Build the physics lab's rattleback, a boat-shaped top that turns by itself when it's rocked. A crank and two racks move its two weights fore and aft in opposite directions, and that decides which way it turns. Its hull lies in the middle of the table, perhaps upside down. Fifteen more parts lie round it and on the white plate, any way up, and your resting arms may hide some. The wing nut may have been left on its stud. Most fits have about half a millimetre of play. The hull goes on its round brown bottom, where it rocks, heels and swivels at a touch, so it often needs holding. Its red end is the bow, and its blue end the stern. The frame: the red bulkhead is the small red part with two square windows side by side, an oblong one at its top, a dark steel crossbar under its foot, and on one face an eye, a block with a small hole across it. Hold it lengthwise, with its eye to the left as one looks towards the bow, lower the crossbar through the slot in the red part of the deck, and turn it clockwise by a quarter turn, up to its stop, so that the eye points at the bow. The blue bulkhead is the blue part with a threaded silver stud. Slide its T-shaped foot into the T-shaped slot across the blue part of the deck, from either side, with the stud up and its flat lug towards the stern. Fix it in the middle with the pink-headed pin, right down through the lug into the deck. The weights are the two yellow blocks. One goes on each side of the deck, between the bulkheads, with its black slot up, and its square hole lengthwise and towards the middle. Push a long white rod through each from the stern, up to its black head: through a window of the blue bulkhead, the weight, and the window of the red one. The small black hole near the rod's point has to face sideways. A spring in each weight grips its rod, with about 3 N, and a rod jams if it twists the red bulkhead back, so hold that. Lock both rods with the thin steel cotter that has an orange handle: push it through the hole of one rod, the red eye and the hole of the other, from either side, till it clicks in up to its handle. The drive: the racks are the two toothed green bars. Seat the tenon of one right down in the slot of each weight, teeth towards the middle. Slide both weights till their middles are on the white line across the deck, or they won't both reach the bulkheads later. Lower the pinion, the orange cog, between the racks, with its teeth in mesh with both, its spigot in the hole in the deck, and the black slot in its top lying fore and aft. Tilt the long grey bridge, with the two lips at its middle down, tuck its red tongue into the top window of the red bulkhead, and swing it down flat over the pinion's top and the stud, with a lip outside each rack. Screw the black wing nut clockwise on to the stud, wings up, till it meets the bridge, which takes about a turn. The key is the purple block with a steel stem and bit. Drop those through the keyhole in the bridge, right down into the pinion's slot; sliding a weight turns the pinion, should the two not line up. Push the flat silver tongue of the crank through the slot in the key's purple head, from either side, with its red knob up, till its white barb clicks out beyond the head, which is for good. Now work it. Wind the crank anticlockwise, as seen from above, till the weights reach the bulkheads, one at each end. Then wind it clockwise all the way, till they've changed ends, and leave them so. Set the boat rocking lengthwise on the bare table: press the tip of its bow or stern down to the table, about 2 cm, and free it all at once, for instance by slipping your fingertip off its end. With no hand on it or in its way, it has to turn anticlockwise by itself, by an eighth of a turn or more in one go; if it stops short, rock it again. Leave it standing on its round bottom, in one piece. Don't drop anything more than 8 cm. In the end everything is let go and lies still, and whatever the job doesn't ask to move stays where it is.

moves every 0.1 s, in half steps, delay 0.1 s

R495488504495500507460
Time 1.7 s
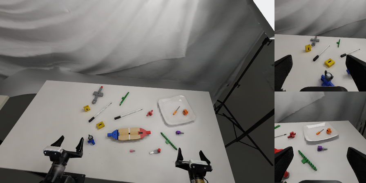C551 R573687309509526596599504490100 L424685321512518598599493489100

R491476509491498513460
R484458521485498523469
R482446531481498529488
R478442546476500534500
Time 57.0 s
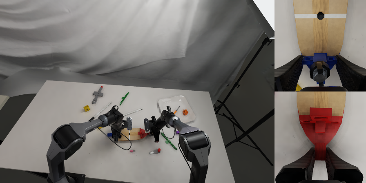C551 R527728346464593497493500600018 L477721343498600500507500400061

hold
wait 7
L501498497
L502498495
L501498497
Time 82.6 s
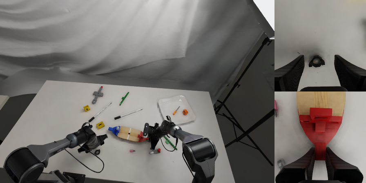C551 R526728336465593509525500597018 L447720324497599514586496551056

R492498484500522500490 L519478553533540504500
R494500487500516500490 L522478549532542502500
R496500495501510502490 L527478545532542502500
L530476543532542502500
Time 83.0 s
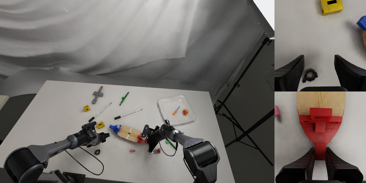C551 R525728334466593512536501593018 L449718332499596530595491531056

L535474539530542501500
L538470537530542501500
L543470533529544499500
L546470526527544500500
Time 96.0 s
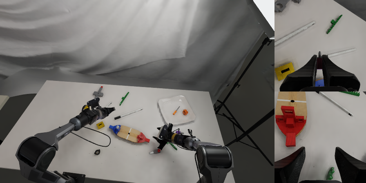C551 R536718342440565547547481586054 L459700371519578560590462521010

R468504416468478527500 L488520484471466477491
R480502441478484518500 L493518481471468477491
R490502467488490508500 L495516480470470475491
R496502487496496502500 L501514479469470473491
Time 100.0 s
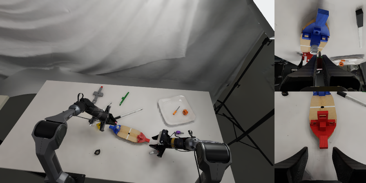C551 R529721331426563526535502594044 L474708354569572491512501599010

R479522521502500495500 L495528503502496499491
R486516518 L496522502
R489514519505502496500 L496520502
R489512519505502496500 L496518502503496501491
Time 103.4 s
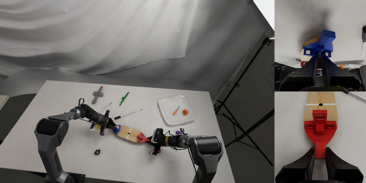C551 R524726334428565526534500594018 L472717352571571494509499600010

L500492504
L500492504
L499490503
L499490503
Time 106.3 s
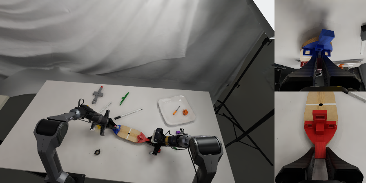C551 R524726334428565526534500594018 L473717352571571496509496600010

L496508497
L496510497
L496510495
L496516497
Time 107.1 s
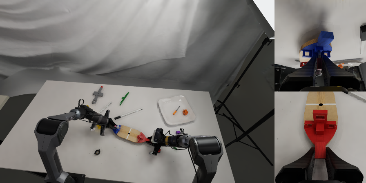C551 R524726334428565526534501594018 L473718353572570496509495599010

L496528495
L500500500500500500491
hold
hold
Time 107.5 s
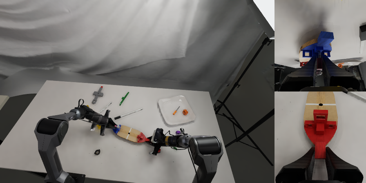C551 R524726334428565526535501594018 L473718353572569497509495599010

hold
L497506499
L496508497
L496510495
L494512496
L493512495
L491514495
L495518494495502503491
L496522493492504506491
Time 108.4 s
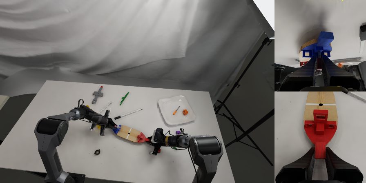C551 R524726334428565526534501594018 L473718353573569497509495599010

L497526495488504508491
L498530496487504509491
L500530496490502507491
L498528496494502505491
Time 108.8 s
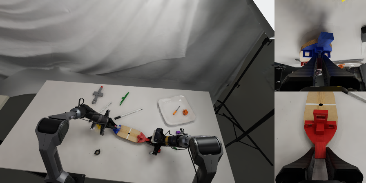C551 R524726334428565526534500594018 L473718353572569494510498599010

L499528494495502504491
L499528494495502504491
L499528494496502506491
L500528496496502506491
L499528494495502504491
L499528494495502504491
L500522496498502505491
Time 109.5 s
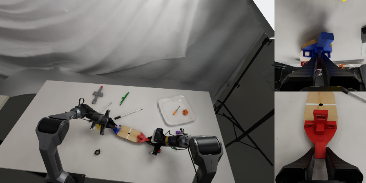C551 R524726334428565526534500594018 L473718353572569493510499599010

L500514496500500504491
L502508495
L502502495502500504491
L503496492504500503491
L502492495
L502492495
L502494495
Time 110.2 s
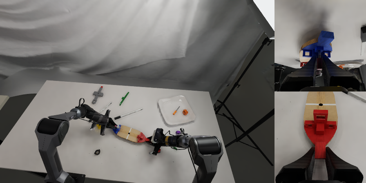C551 R524726334428565526534500594018 L473717353571570495510498600010

L498496496
L497498495
L497498495
L497498495
L498500496
hold
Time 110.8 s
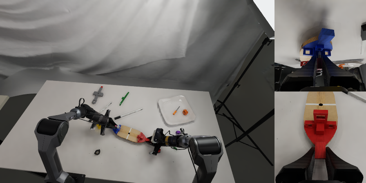C551 R524726334428565526534500594018 L473717353571570495510498600010

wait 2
L493498499
L489496501495502503491
L491496500
L495496503
L498496505
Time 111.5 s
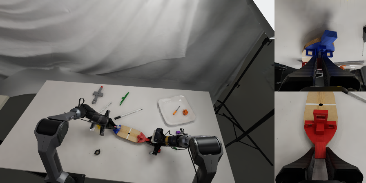C551 R524726334428565526534500594018 L472717352569572493510500599010

L501494506
L500496504
L500496504
L500496504
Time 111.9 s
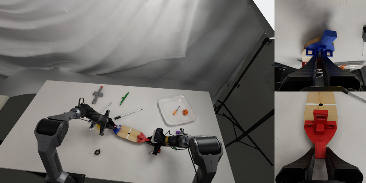C551 R524726334428565526534500594018 L472717352569572493511500599010

hold
hold
hold
L500504500
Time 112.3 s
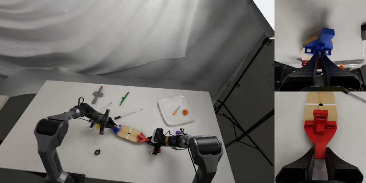C551 R524726334428565526534500594018 L472716353570571493511500599010

hold
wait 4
L503504501
L504506503502500499491
L504506503
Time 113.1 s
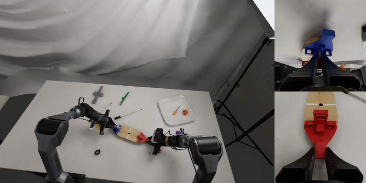C551 R524726334428565526534500594018 L472717352570571492511500599010

L504502503
L504500503
L504500503
L502500504
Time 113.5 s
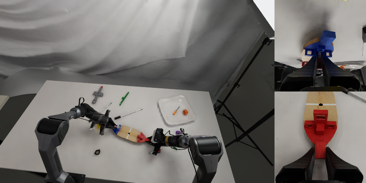C551 R524726334428565526534500594018 L472717352570571492511501599010

hold
hold
hold
hold
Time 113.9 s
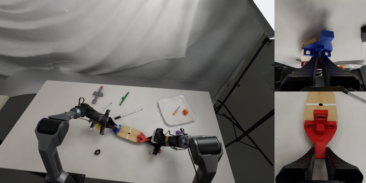C551 R524726334428565526534500594018 L472717353570571493510500599010

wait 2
L498502501
L496504502500498500491
L496506502
L496506502
L497508499
L496508497
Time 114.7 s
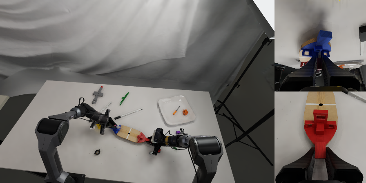C551 R524726334428565526534500594018 L472717354570571494510499599010

L496510497
L496510495
L496510495
L496510495
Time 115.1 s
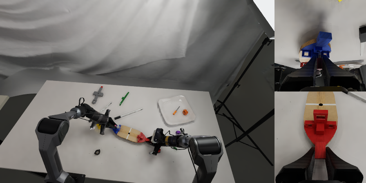C551 R524726334428565526534500594018 L472718354570571494510498599010

L496516495
L497522495
L497526495
L497532495
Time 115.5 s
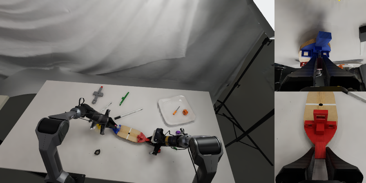C551 R524726334428565526534500594018 L473718354571570494510498599010

L495530494
L494530492495500504491
L491530491494500505491
L491528491494500505491
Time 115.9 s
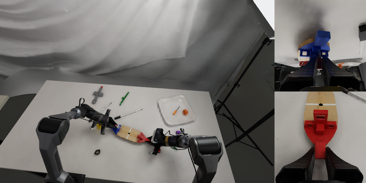C551 R524726334428565526534500594018 L473718354572569495510497599010

L500500500500500500491
hold
L498504501
L497504499
L493500495495500504491
L488496490493500508491
L488496490493500508491
L491496491496502506491
L495498494
L497496495
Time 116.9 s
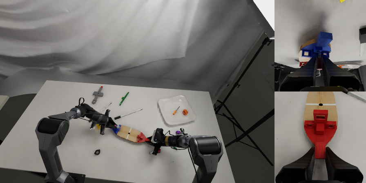C551 R524726334428565526534501594018 L472718354571571494509500600010

L497496495
L497496495
L498496496
L499494498
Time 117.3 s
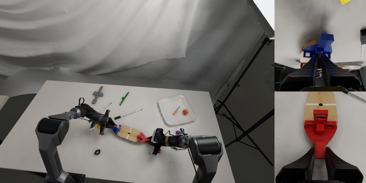C551 R524726334428565526534501594018 L472718353570571493510500600010

L500494500
L500496500
hold
hold
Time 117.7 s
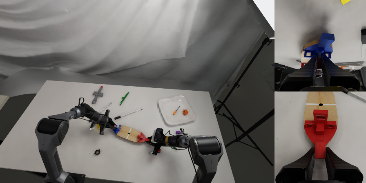C551 R524726334428565526534501594018 L472718353569572493510500599010

hold
L505494502
L510492502
L510494502
L508496498
L504498498
hold
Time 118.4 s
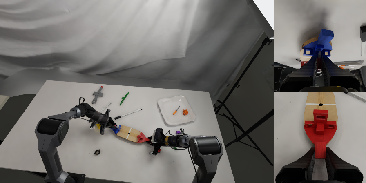C551 R524726334428565526534501594018 L472717353570572493510500599010

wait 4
L500502500499500498491
L496504502498500496491
L496506502
L497508504
L495510504
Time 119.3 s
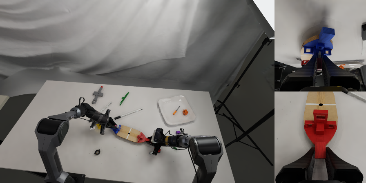C551 R524726334428565526534501594018 L473716353570571492511500599010

L495512504
L495514503
L495514503
L495514503
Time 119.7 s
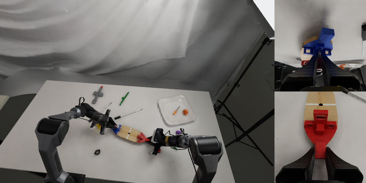C551 R524726334428565526534501594018 L473716353570571492511500599010

L495516503
L494516501
L494516501
L494522501
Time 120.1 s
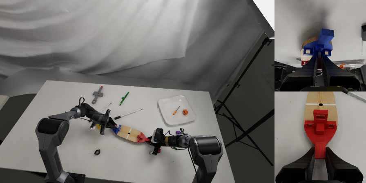C551 R524726334428565526534500594018 L473717353571570492511500599010

L496528500
L496532500
L496534500
L496530500
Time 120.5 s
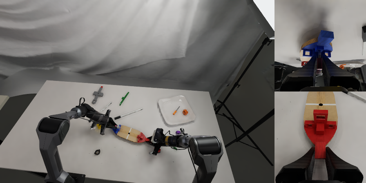C551 R524726334428565526534500594018 L473718353571570492512499599010

L495530498
L492530497495498504491
L492530497496498506491
L492530497495498504491
L492530497495498504491
L500500500500500500491
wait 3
L496498497500500504491
L496492495500498509491
L496492495500498509491
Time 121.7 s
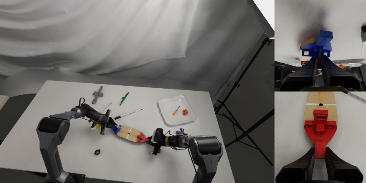C551 R524726334428565526534500594018 L473718353572569492511500599010

L496494497501500506491
L496494500
L496494502
L499494503
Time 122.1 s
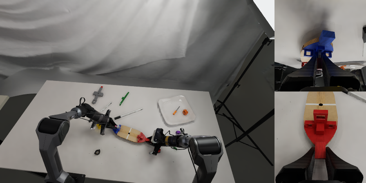C551 R524726334428565526534500594018 L473718353570571492511501599010

L499492503
L499494503
L499496503
hold
